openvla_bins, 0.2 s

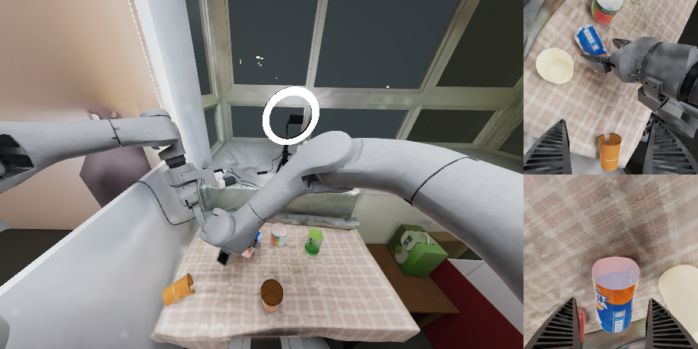R -53 303 684, 19 49 85, -87 -31 37, 99. L -207 191 552, 25 92 30, 47 16 -87, 119. Base. Camera 668, 2 -86 -50

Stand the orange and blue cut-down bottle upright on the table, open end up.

127 130 130 128 129 129 210 128 128 128 128 128 128 252 128 128 128
